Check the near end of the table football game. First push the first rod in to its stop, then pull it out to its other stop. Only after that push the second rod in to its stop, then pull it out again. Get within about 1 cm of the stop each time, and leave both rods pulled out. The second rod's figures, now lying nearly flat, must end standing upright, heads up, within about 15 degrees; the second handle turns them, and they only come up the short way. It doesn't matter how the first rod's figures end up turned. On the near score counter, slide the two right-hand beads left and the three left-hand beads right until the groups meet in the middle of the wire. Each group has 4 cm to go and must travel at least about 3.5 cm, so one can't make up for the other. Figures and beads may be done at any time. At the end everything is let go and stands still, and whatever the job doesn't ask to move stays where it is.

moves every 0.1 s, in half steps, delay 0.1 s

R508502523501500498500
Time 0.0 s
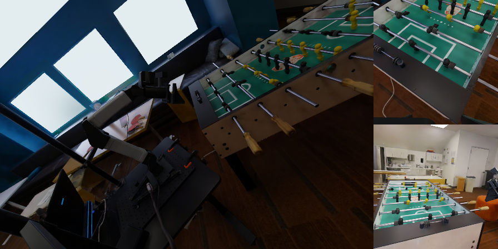C530 R442578433557566549563502423074

R517504543505502495500
R525516589507492494500
R529532623505484497500
R530544649505466497500
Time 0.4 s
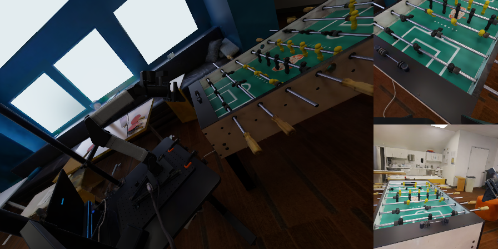C530 R443580441556564552567502425074

R526550658507454496500
R521548656509440494500
R517546653509428494500
R509542640509422494500
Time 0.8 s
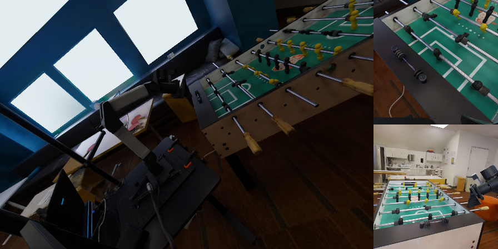C530 R448590463543564563581504441074

R504542629509420496500
R496544615509420496500
R491550608508420498500
R494556605506424499500
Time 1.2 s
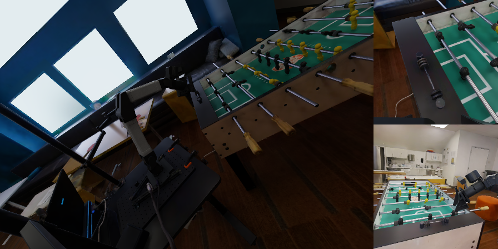C530 R452596483518560578597504474074

R495562602504428501500
R493566595500448502500
R489570587497464505500
R479564563493480506500
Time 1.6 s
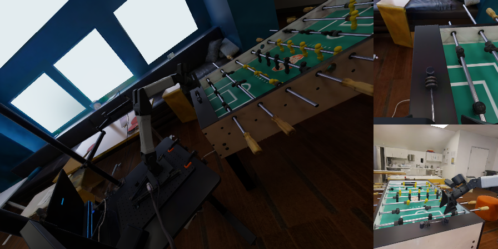C530 R457602501497555583600500504074

R477556547493488506500
R480546518492494508500
R489536505492496508500
R493532498492498508500
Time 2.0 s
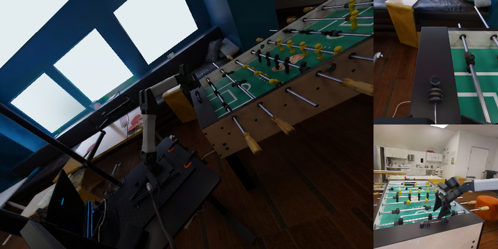C530 R455605509491555583599500510074

R493534496492498508500
R492538492492498508500
R492540492492498508500
R492536494491498506500
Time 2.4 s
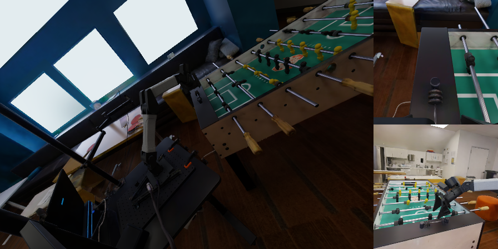C530 R455605510491555583599500511074

R492528494493500506500
R495516495
hold
hold
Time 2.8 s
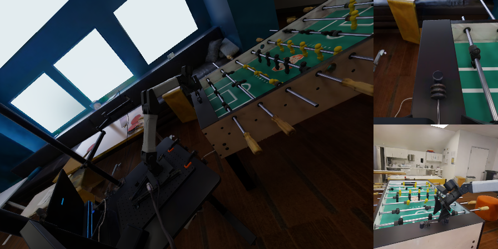C530 R454610509489558581599504511074

hold
hold
R502494501
R503490503
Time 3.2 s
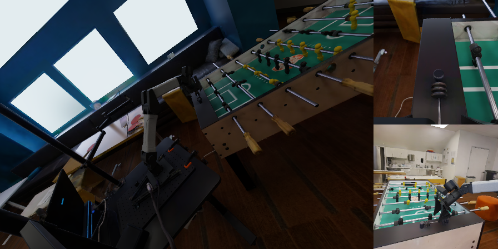C530 R454611508488559580599505511074

R503488503
R503488503
R504494509
R503498514
R503512528501502498495
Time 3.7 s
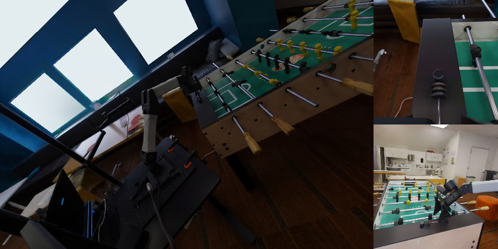C530 R454611508489558581599504511074

R503524543500502500495
R500538558500502500492
R495552559
R492554550494502501494
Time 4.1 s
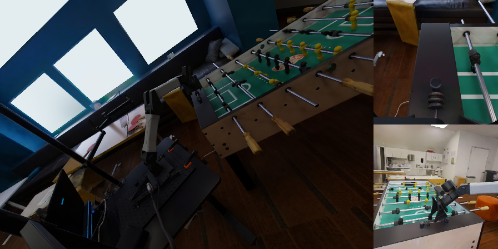C530 R454612514489556582599503512063

R496546540
R501532529496502501500
R501524518
R500522506495504503500
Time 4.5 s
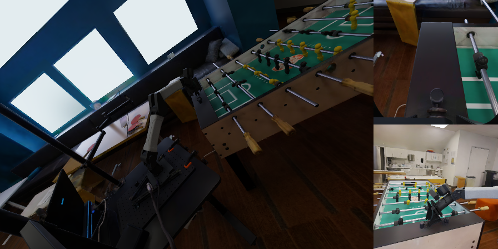C530 R453616522489556582599502513060

R498524500495504503500
R495526497493502504460
R495526497493502504460
R495524497493502504460
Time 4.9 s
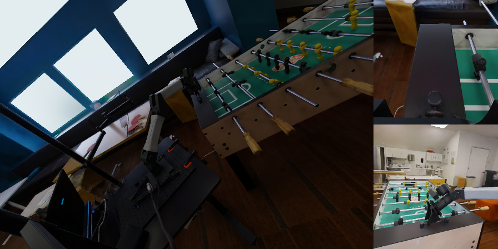C530 R453616522488556582599502512038

R501522498494502500471
R502522500496502499472
R502522500496502499472
R504518493498502499490
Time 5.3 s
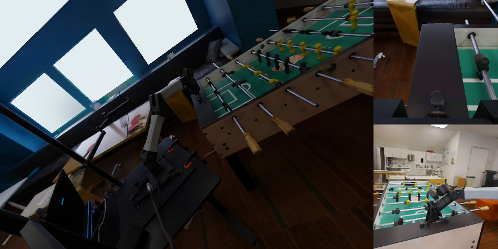C530 R453616522488556582599503513029

R509514487501500496490
R511514462
R513514437
R508516419494500500490
R506518412490500502490
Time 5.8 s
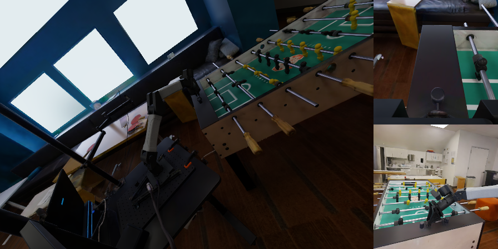C530 R453616519489553584599501513029

R505520424488500503490
R504522435489502505490
R502522450489502505490
R500520459489502505490
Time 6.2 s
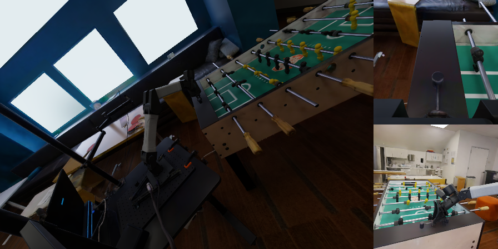C530 R454616512489553584599501513029

R500522461489502505532
R500520461487502505532
R500522459487502505531
R499504471493500504510
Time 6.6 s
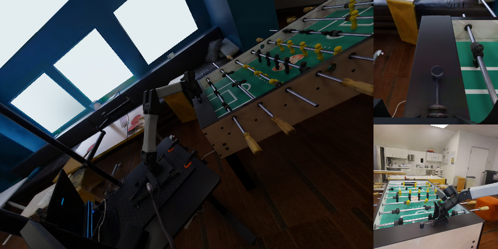C530 R454619510489556582599502511056

R498490486
R497478497
R498478499
R498478499
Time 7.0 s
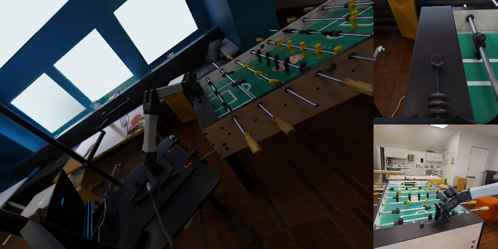C530 R454622507489559580599504511060

R498480490500498500500
R497482480494498500500
R499480465489498499500
R503478454484498496500
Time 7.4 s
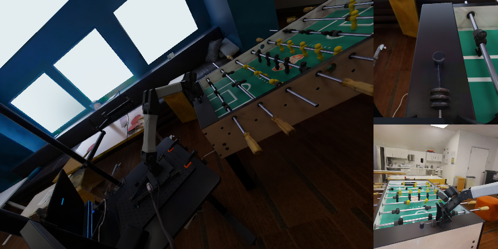C530 R454621504488561578599506511060

R509478454486498493500
R512480460488498493500
R512484474494500491500
R511486487498500492500
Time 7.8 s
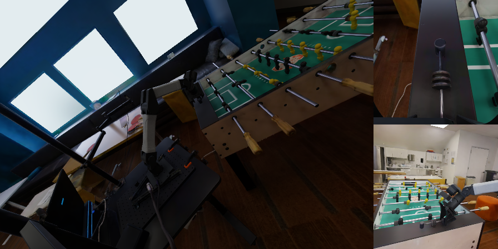C530 R454620496487568573599507511060

R508486500500500494500
R505486505502498493500
R506488507503498495500
R507486511505498495500
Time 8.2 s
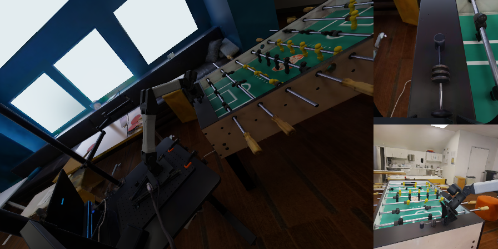C530 R454619494488569571599506511060

R507486511505500495460
R507486511505500495460
R507486511505500495460
R494488510504498501470
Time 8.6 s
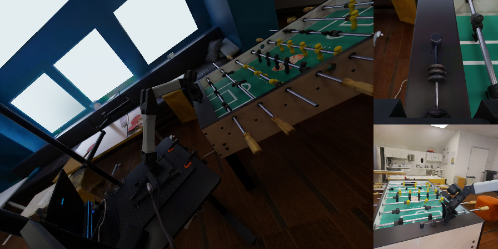C530 R456619494490570571599503510031

R496488509504498501470
R496488509504498501470
R496490516502500501490
R495492522
R494494543501502504490
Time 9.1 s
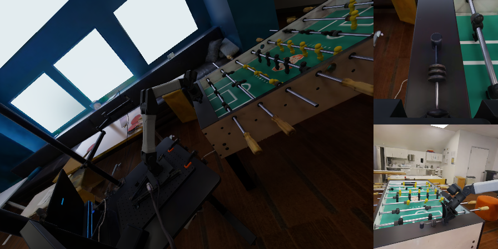C530 R456619494490570571599503510030

R492498564
R489498579
R491500577507500502490
R493498562506500500490
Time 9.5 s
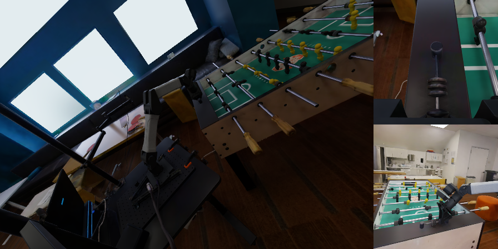C530 R455619501490571570599504510030

R496498550508498500490
R497498538508498500490
R499498537510498499490
R499498537512498499490
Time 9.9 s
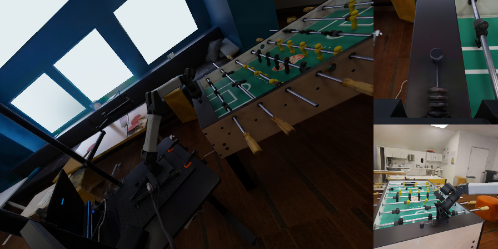C530 R455619504490572568599504510030

R499498537512498499490
R499498537512498499490
R499498537512498499490
R499498537514498498490
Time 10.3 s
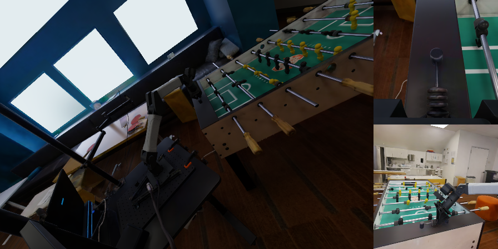C530 R455619504490573568599505510030

R499498537514498498490
R499498537514498498490
R499498535514498498490
R499498535514498498490
R499498535514498498490
R499498535514498498490
R499498535514498498490
R499498535514498498490
R499498535514498498536
R499498535514498498536
R499498535514498498534
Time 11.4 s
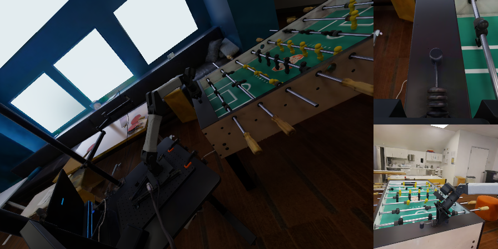C530 R455618506490571570599504510042

R500516506500500498513
R511534477488504501500
R516540465484506502500
R517540463484506502500
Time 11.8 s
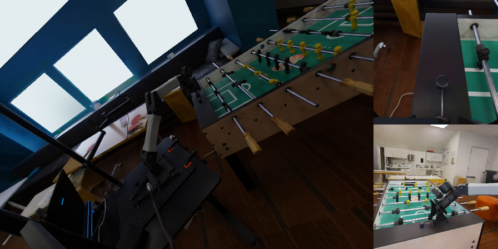C530 R452614514488563577599502514065

R514536465484506502500
R504512458486502502509
R492486454488498503509
R498438435497500503505
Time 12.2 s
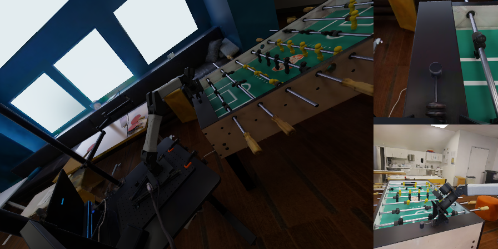C530 R455619509489568573599504511072

R510382417507506502500
R524342391520526507500
R537322379532544510500
R536340373540562519500
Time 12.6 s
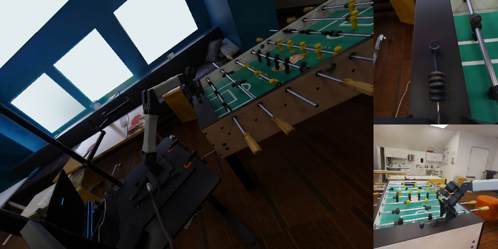C530 R456613493490571570599512502074

R538364383543570522500
R530398393542574526500
R528418402540574529500
R528428406540576529500
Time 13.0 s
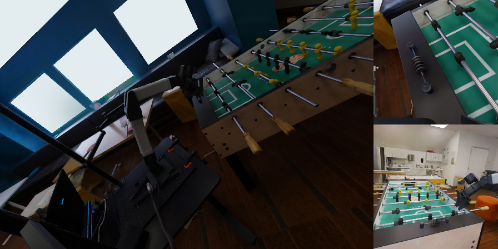C530 R461600467510562578590527467074

R529430404540576529500
R535434402538578527500
R536438400538578525500
R536446398536580526500
